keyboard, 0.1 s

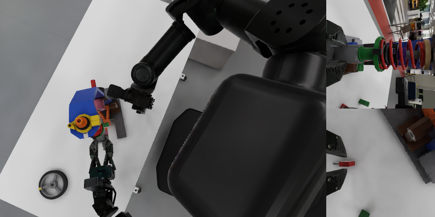R -83 927 182, 1 100 10, 32 -10 94, 24. L -250 823 24, -18 30 94, 98 2 18, 26. Camera 958, 0 98 18, 100 0 0

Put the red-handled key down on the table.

R> r1 L> x26
